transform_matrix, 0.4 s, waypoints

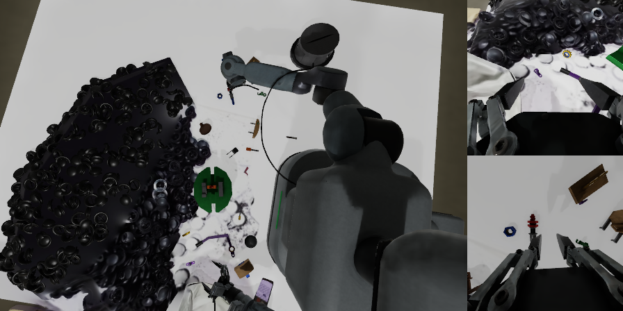R 303 -575 77, -5 -19 -98, -88 -45 13, 32. L 302 330 112, 77 -23 -59, -29 -96 -1, 101. Camera 246 -89 1187, 2 -12 -99, -99 -16 0
right matrix: 0.469 -0.882 -0.048 0.303 -0.871 -0.454 -0.188 -0.575 0.144 0.130 -0.981 0.077; gripper: 0.032
left matrix: 0.567 -0.287 0.772 0.302 -0.178 -0.958 -0.225 0.330 0.805 -0.010 -0.594 0.112; gripper: 0.101

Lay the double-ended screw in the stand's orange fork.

right matrix: 0.429 -0.903 -0.009 0.323 -0.897 -0.424 -0.124 -0.566 0.108 0.062 -0.992 0.075; gripper: 0.033
